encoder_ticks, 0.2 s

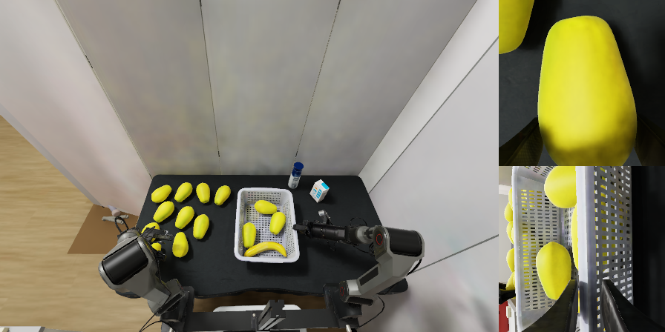R joints -8 95 -22 95 53 -79, 260 -166 104, 38 77 -52, -3 -55 -83, 14. L joints 39 88 -31 4 36 46, 151 447 53, -3 6 -100, -17 -98 -5, 66. Camera -125 70 977, 64 -3 -76, -2 -100 3
1953,3126,1803,3130,2652,1146,14,2493,3048,1698,2099,2459,2572,66

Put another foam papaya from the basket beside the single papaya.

1951,3126,1804,3129,2646,1152,5,2491,3057,1706,2104,2449,2566,45
